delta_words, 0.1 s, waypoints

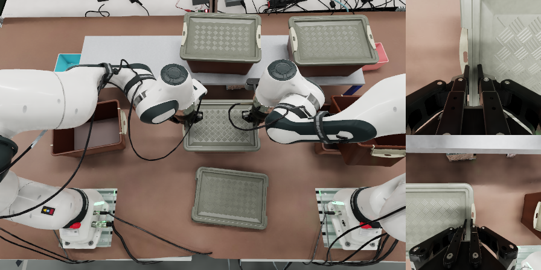R 185 878 349, 0 100 0, 100 0 -1, 12. L -84 881 349, 1 100 0, 100 -1 -1, 12. Camera 1036, -2 95 32, 100 3 0

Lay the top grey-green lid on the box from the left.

R left 2 down 12 away 4 tipaway 0 close 12 L left 4 down 10 away 2 tipaway 0 close 12
